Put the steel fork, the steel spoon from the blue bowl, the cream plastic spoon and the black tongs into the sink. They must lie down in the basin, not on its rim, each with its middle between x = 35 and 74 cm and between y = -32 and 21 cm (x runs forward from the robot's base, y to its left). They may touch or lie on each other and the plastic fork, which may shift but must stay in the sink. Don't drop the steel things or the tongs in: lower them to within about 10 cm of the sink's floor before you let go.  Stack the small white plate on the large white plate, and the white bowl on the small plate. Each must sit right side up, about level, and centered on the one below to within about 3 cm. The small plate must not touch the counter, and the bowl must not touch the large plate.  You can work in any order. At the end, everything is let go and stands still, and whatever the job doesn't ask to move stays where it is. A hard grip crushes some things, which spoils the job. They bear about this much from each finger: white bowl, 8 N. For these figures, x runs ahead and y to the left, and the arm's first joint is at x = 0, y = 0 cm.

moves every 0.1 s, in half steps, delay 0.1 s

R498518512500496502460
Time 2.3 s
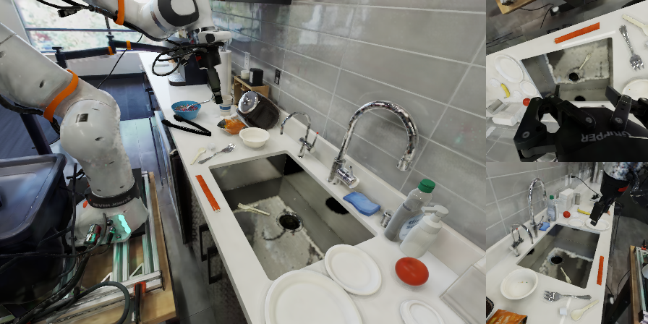C534 R486575441526594478489526596088e378492379

R497536525503490506460
R494552535503486508460
R493564541503482510464
R491568543505482509473
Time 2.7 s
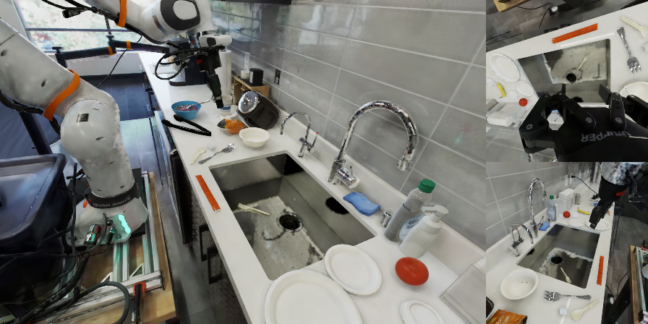C534 R485580445525595479484525595058e381491380

R491568543505482511483
R491568543505482511492
R489566544505482511500
R489566544505480511500
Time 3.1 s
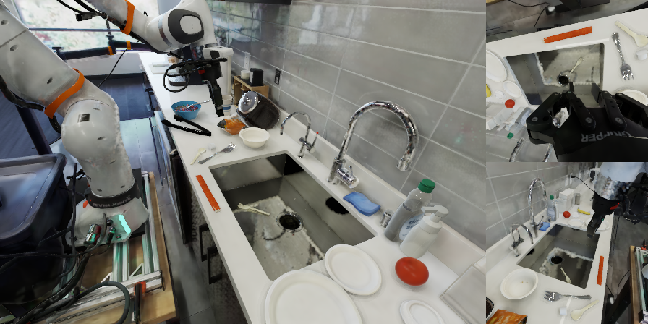C534 R485589451523596482476523594041e388488383

R489566544505480511500
R489566544505482511500
R489566544505482511500
R489566544505482511500
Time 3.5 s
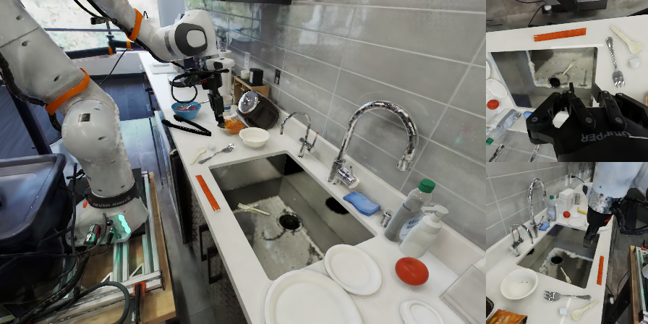C534 R484599457520597486467520592041e396486386

R489566544505482511500
R489566544505480511500
R491564543505480509500
R494562545505480509500
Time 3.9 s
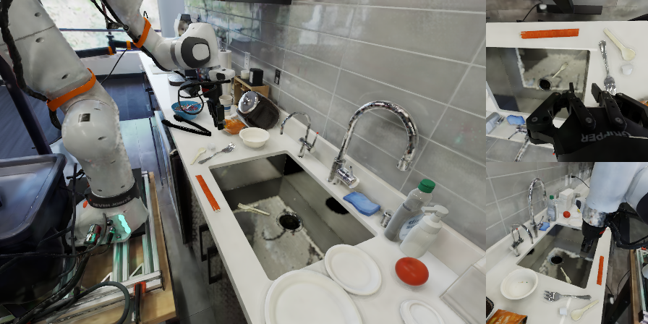C534 R482608463516598490458516589041e404485390

R496562545503480510500
R498562545503480508500
R500560546503480508500
R502560548503480510500
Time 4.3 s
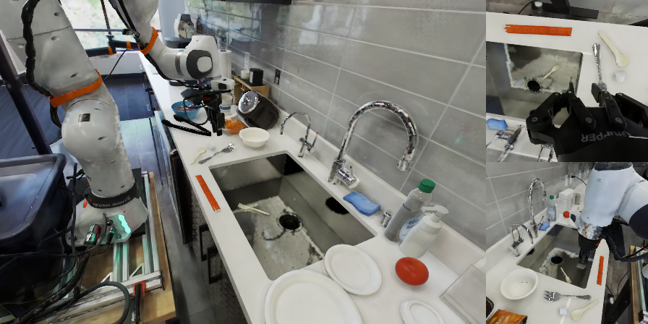C534 R480617468512599493450512586041e414485395

R502560548503482510500
R504562548505482509500
R504562550505482509500
R504562548505482509500
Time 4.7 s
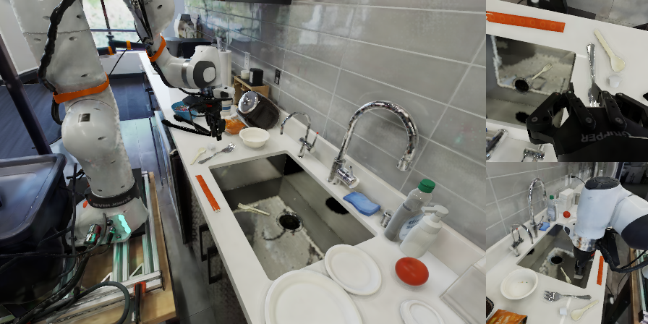C534 R479626474509600496443509582041e425487400

R504562548503480510500
R506560548503482510500
R505554544503484508500
R509546537505488507500
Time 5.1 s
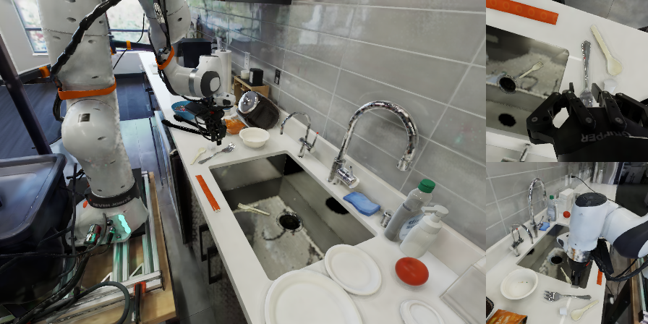C534 R478634480504600497436505576041e436490404

R509530527504492503500
R511524521502492504500
R510518517502492502500
R510518517502492502500
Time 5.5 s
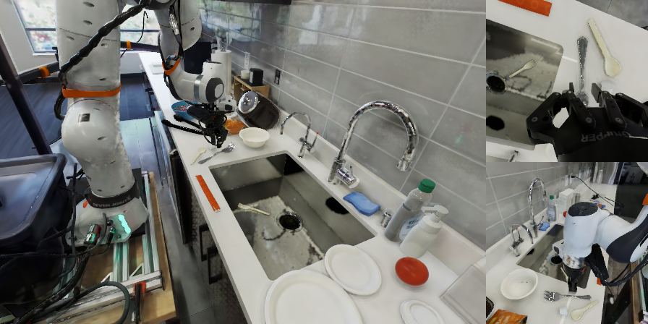C534 R478639483501600499433502574041e442493407

R508518517502492500500
R508518515502492500500
R508518515502492500500
R506516515502494502500
